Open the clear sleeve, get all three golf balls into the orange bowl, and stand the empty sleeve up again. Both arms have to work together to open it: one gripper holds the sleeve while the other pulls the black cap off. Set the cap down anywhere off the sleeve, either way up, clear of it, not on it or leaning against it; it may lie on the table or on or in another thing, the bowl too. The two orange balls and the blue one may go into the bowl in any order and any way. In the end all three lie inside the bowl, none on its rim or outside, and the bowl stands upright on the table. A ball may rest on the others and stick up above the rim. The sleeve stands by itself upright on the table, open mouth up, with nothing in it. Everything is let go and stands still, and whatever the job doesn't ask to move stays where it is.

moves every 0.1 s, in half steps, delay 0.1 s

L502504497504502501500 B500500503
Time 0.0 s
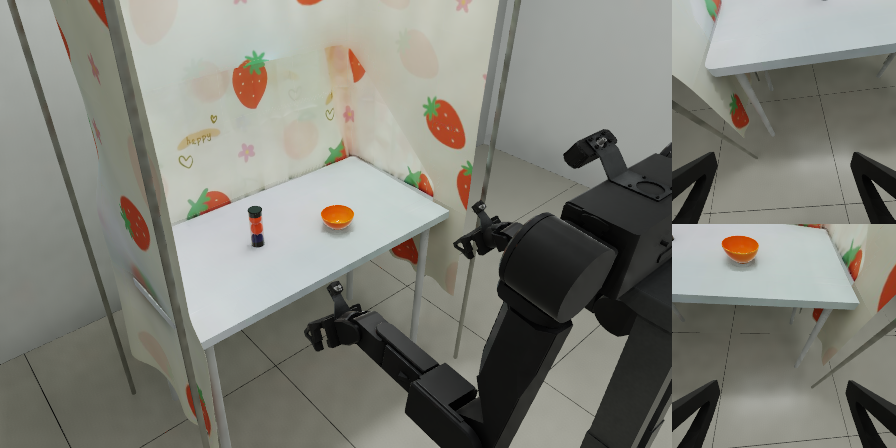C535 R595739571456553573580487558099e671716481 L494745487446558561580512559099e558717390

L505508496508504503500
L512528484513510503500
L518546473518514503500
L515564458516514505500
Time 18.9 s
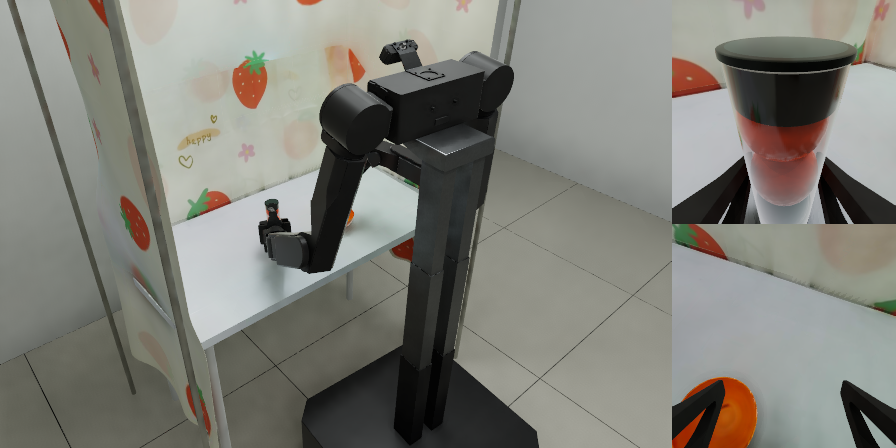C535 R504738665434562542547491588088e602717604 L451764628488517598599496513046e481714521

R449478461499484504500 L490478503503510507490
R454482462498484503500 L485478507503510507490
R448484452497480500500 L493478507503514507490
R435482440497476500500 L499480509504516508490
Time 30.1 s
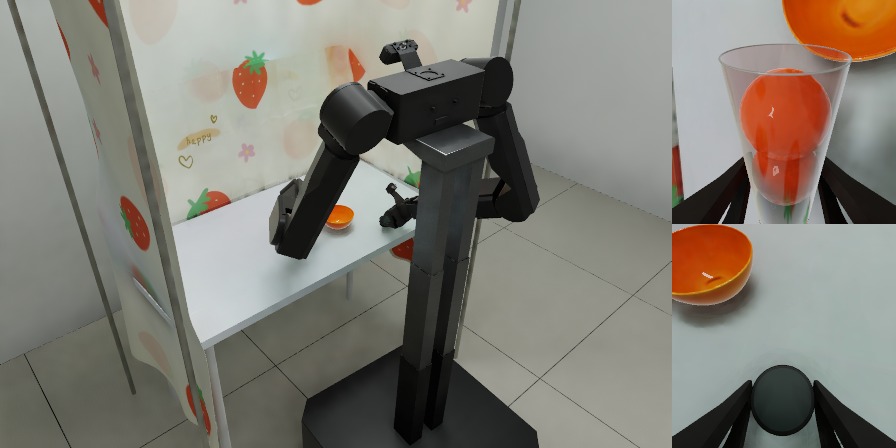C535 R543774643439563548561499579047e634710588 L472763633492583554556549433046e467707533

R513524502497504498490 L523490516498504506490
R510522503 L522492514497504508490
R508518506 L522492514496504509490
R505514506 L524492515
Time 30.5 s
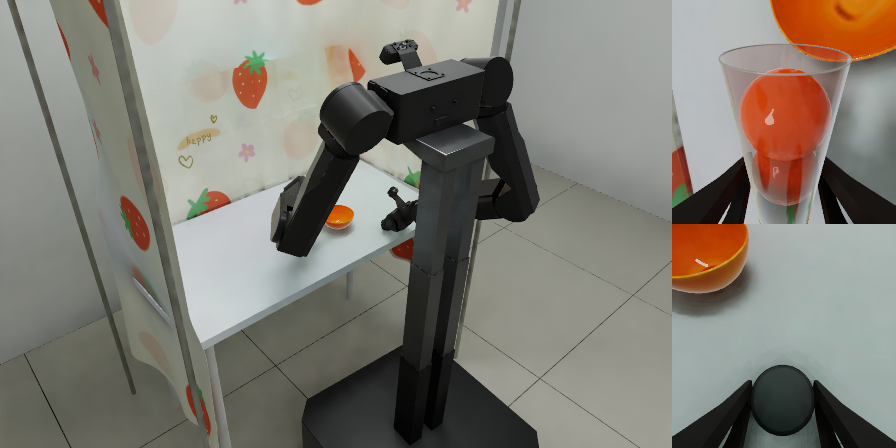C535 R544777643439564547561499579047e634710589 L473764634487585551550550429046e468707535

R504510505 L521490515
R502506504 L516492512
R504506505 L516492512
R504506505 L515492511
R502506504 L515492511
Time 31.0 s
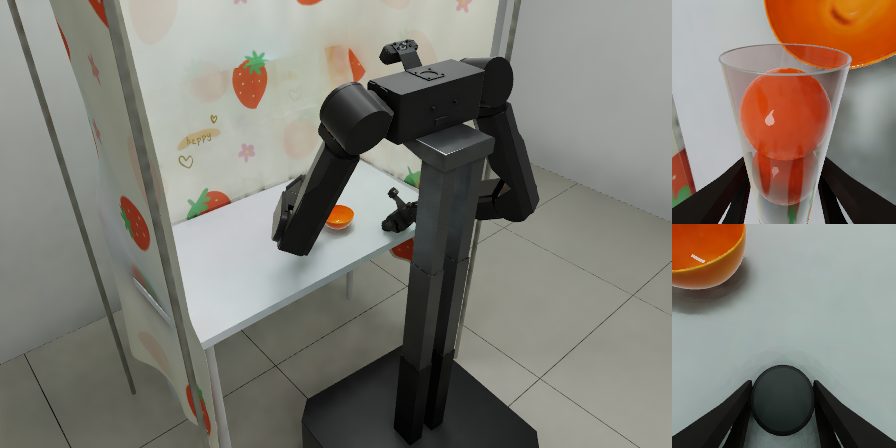C535 R545778643440564547561499579047e634710589 L475763635487585551550550429046e468708537

R504504505 L508496506
L503498502
hold
hold
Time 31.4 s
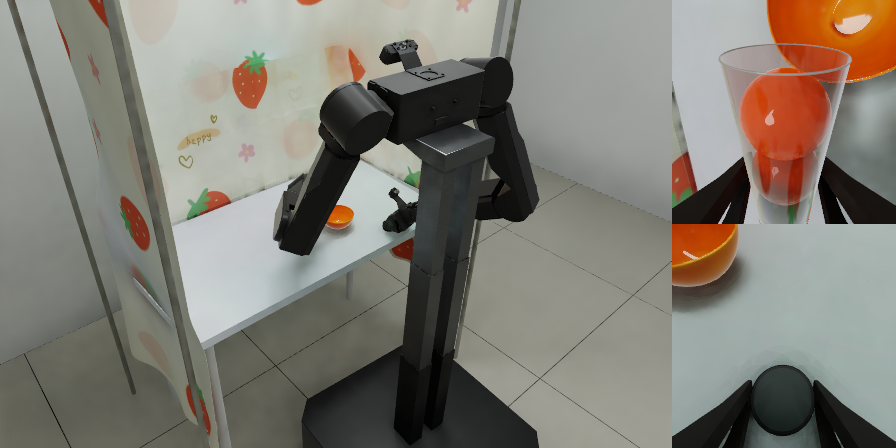C535 R545778644440565548562499578047e634710589 L475763635487585551550550429046e469708537

hold
hold
hold
hold
R500498500500500500529 L500500500498500506490
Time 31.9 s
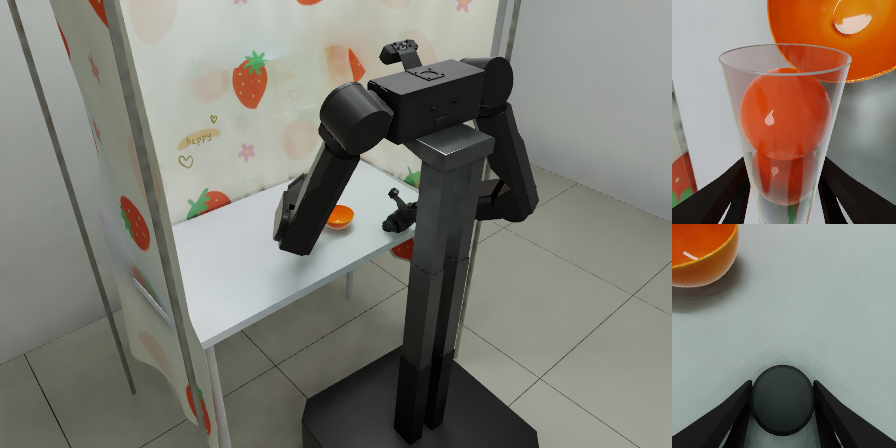C535 R545778644440565548562500578048e634710589 L475763635486585551549551429046e469708537

R500498500500500500529 L498500499496500509490
R500498500500500500525 L501498498492502519490
R498500499500500500507 L498496499487502528490
R501486498 L505492504487502528490
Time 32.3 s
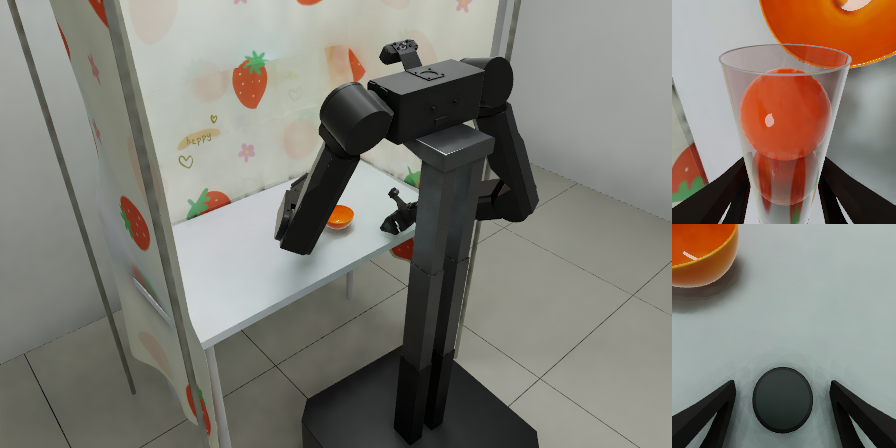C535 R545778644440565548562500578074e634710588 L474763634474585545542552426046e470708539

R505472496 L506490505486502529490
R509444494 L506490505489502522490
R517428490 L506494505492500514490
R523434489 L498498499493500513490
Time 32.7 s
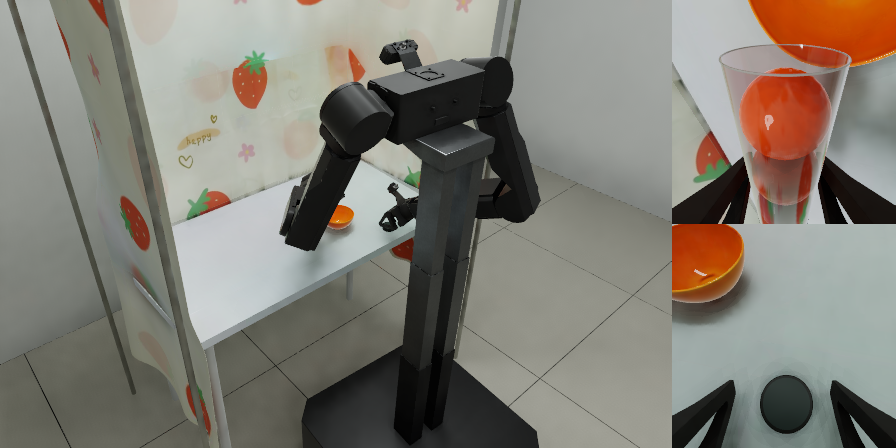C535 R545769643440565547563501578075e637709586 L475760635459582539532553422046e473708544

R524430495 L501502498494500508490
R521424495 L498504496495500506490
R517432493 L500504497
R515448496 L498504496
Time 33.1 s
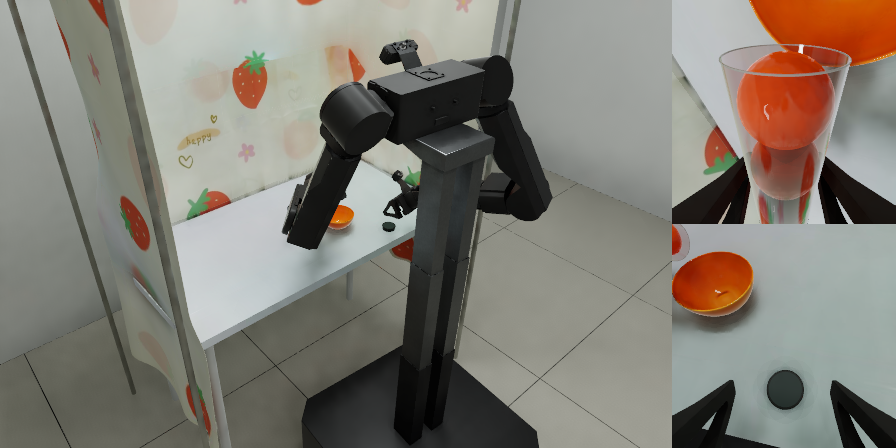C535 R547757642440564548563501578075e642706584 L475759635456581538530553421046e474709545

R515460496 L498504496496500502490
R515476496 L498502496495500504490
R512488497
R512498497 L498502499498500503490
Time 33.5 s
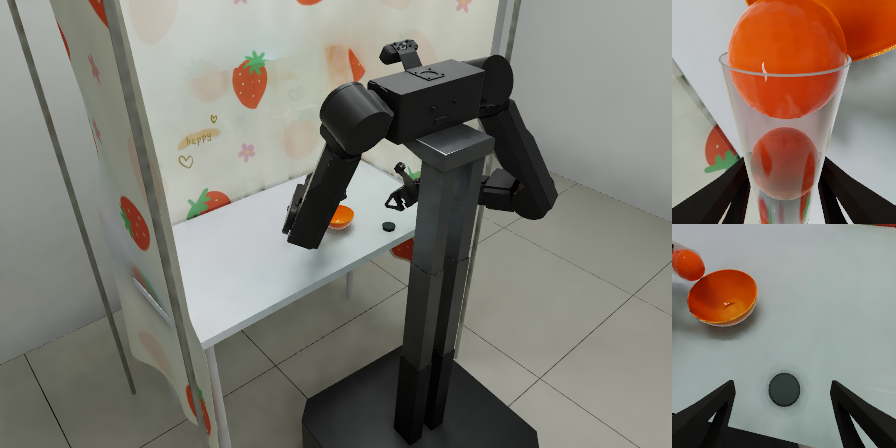C535 R548753642440564548563501578075e644705584 L475759635455581537529553420046e474709546

R512500497 L497502498496498505490
R512500497
R512500497 L501504498496500502490
R508500499 L497504498496500505490
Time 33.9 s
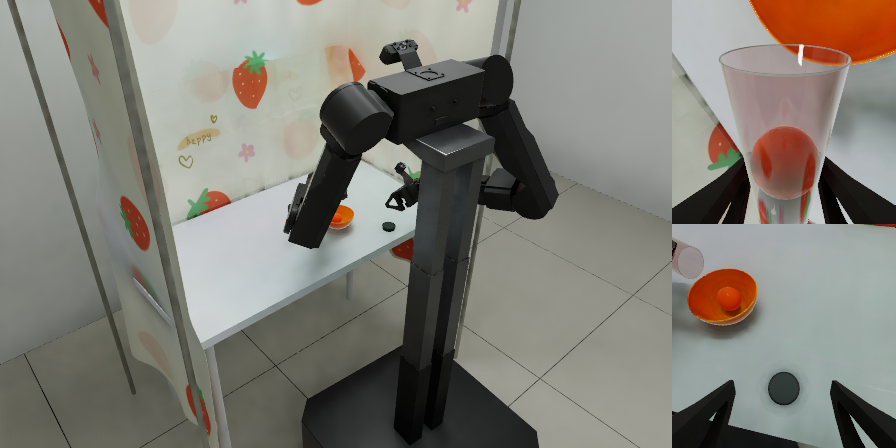C535 R549753642440564548562500578075e644704584 L476759636454581537529553420046e474709547

L497502498496500505490
L501502498496500505490
L503500500
L504498501496500505490
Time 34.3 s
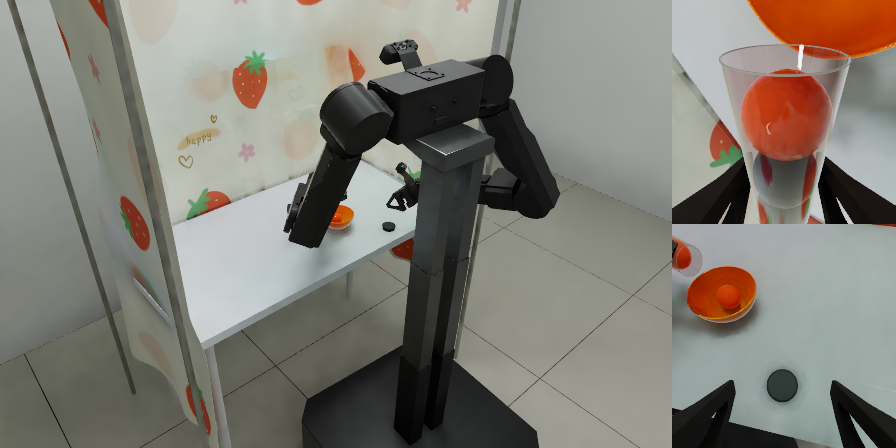C535 R549753642440564548562500578075e645704584 L475758635450579535527553419046e475709547

L503496500495500506490
L506494502494500508490
L507494500493500510490
L510496503496500509490
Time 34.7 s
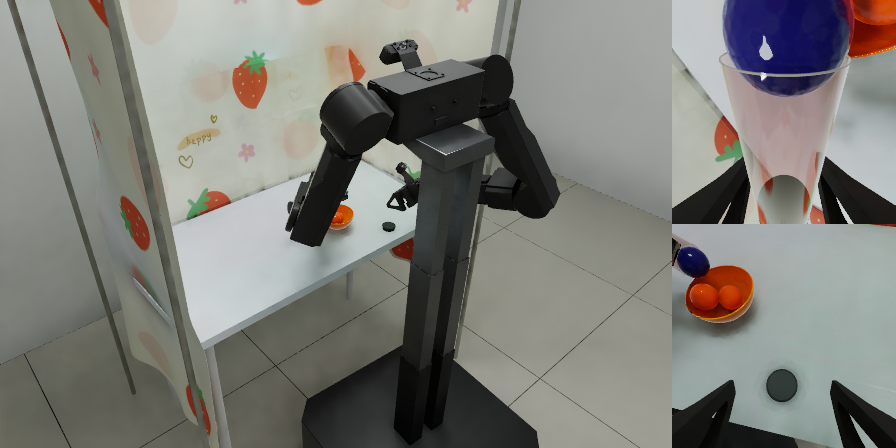C535 R549753642440564548562500578075e645704584 L476757636446578533524552418046e476709549

L513496502495500511490
L516496502492500511490
L519494504493500510490
L515496503495500506490
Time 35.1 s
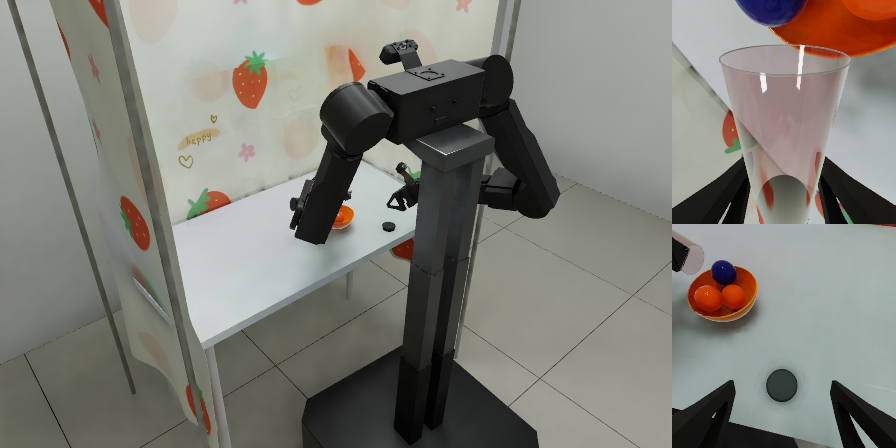C535 R549753642440564548562500578075e645704584 L478754637440574531520551416046e479709552

L510498500494500505490
L507498497493500507490
L510496503495500506490
L509500501
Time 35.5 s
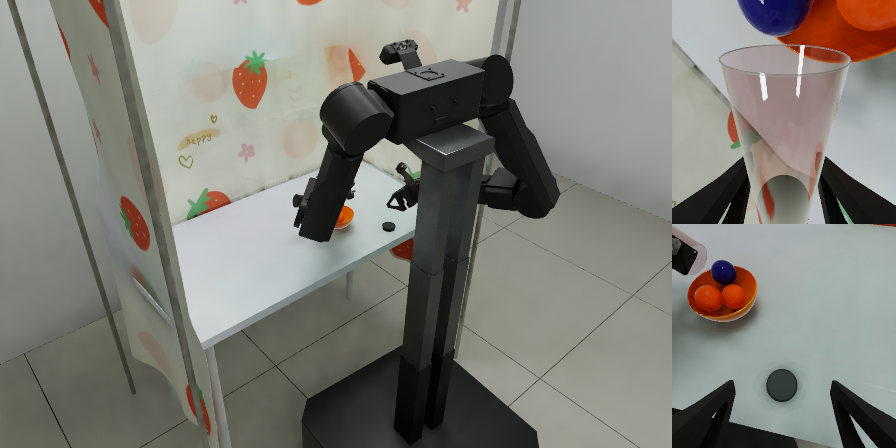C535 R549753642440564548562500578075e645704584 L480753638437572529518550415046e481709554

L508504499496500502490
L502502497494500505490
L504502498
L504502501e516506499
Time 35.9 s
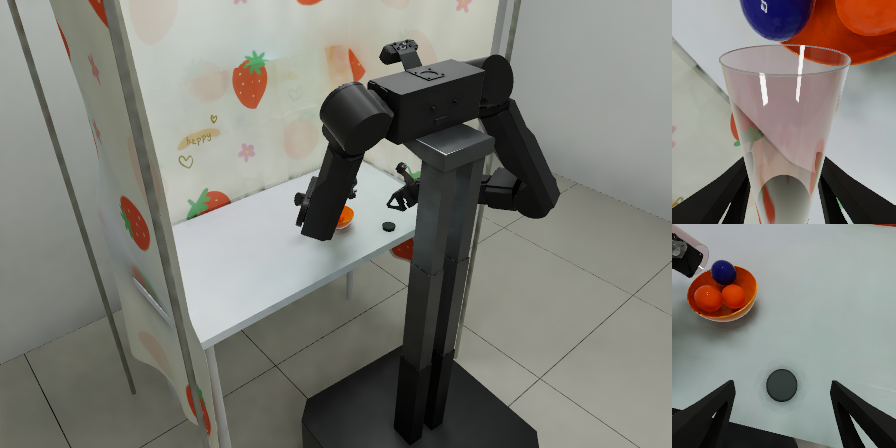C535 R549753642440564548562500578075e645704584 L481752639435571529516549414046e482709556

L501506496e514506495
L506512492
L505514489
L504514488
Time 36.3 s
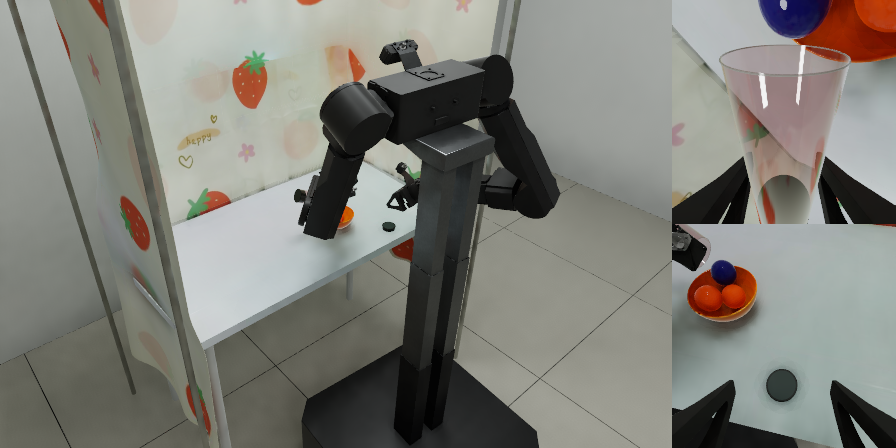C535 R549753642440564548562500578075e645704584 L480751640435570529515550415046e483709556

L503512490
L503510490
L503508492
L502504497
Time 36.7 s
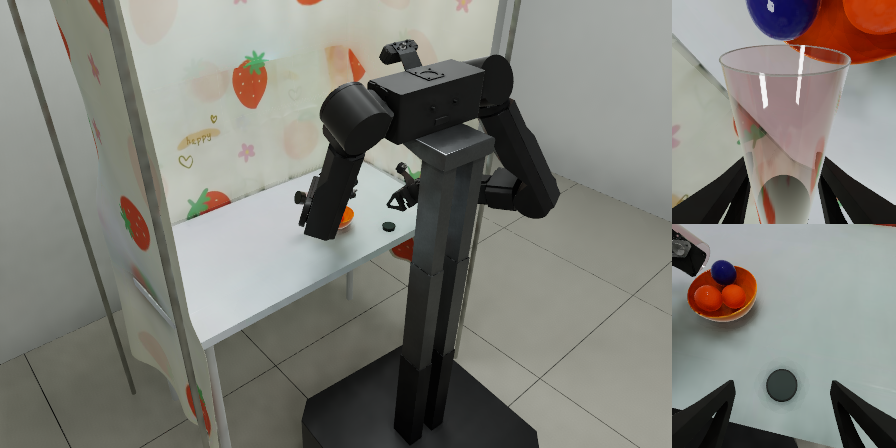C535 R549753642440564548562500578075e645704584 L481752638435571528516549414046e484709556

hold
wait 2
L500498500504500495490
L498498499507498490490
L496494495513496482490
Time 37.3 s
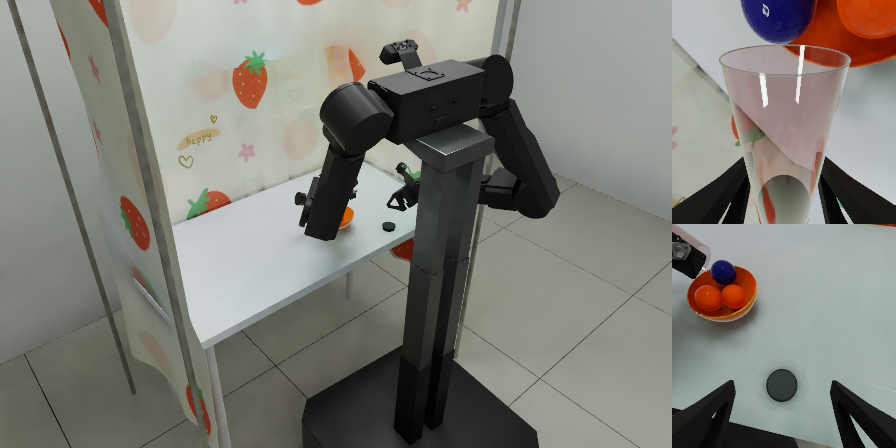C535 R549753642440564548562500578075e645704584 L482753639437572529518550415046e483710554

L491492491519496477490
L479490488523494475490
L479490485522494474490
L482488487523494472490
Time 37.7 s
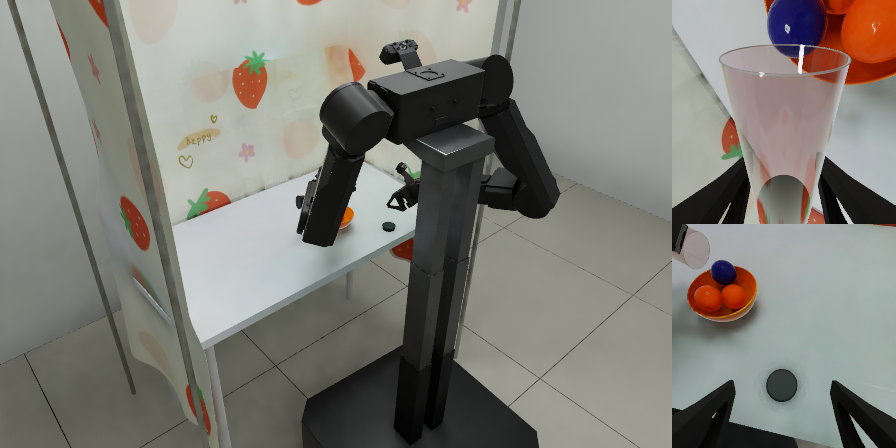C535 R549753642440564548562500578075e645704584 L481752638452579538532556423046e481711547

L485488489524494470490
L482496480522494474490
L480502473520494475490
L482508470520494472490
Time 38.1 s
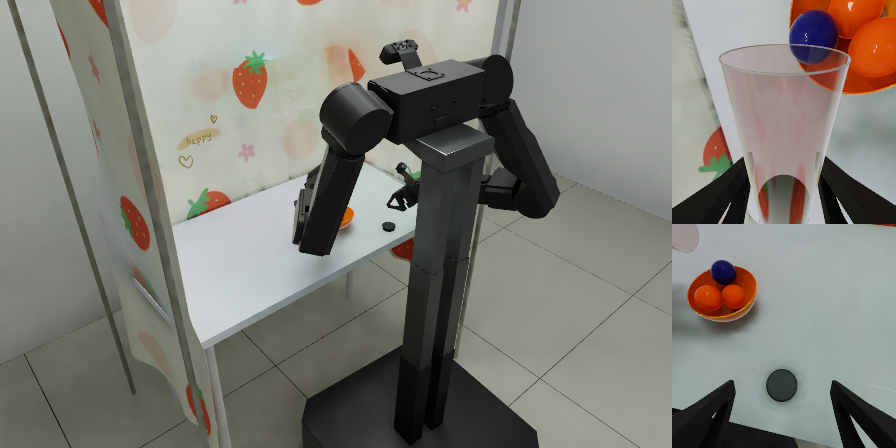C535 R549753642440564548562500578075e645704584 L481752636469581550548558434046e479713537

L482506470523494472490
L481506472522494474490
L482508470519494474490
L481508472520494472490
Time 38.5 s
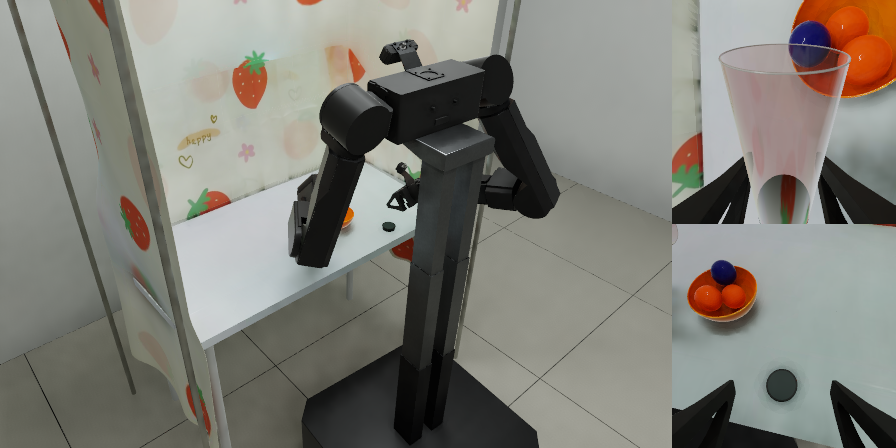C535 R549753642440564548562500578075e645704584 L480754632485577562563555446046e478713526

L482508470521494471490
L479510468519494474490
L479514468518494476490
L481516469517494473490
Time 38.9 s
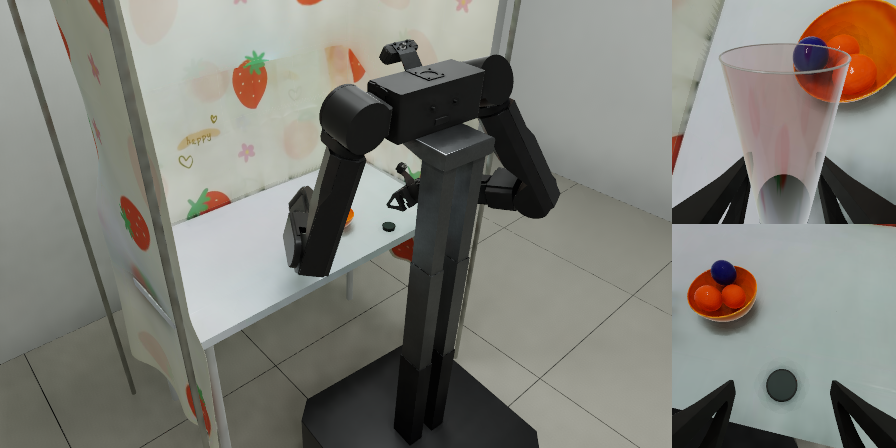C535 R549753642440564548562500578075e645704584 L479755628500567574576548457046e479713516

L480520466517494470490
L479524465517494473490
L479524465516494475490
L481524464514494473490
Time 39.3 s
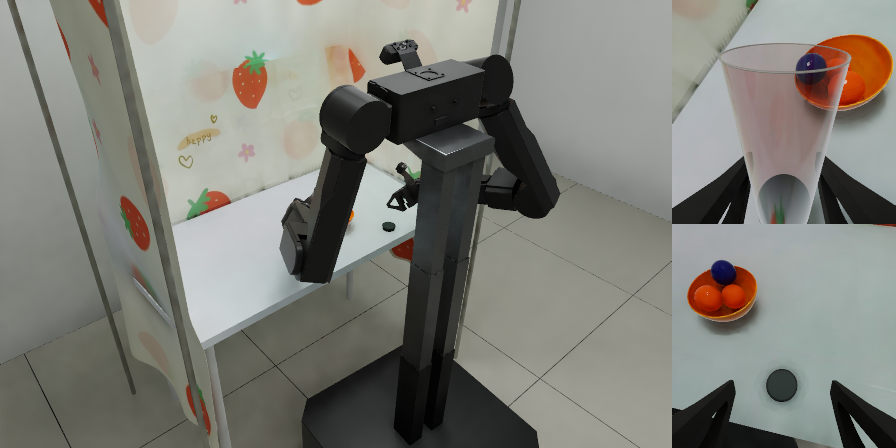C535 R549753642440564548562500578075e645704584 L479757624512552584587535466046e480713509

L477522466516494472490
L477522466516494472490
L477524466514494473490
L482526470516494472490
